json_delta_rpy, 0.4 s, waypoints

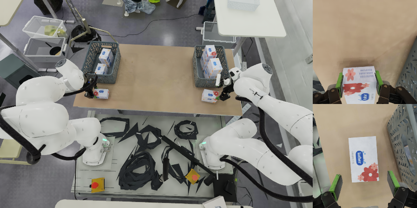R 321 -410 97, 8 41 -91, 98 -19 0, 81. L 321 426 31, -1 -23 -97, 100 -4 0, 55. Camera -221 -24 1069, 42 2 -91, 4 -100 0

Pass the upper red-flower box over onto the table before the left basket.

{"right": {"position": {"x": 0.5, "y": -0.2, "z": 0.1}, "rotation": {"roll": 0.1, "pitch": -0.2, "yaw": -0.2}, "grip": 1.00}, "left": {"position": {"x": 0.5, "y": -1.1, "z": -9.9}, "rotation": {"roll": -0.5, "pitch": -0.7, "yaw": -0.4}, "grip": 0.19}}
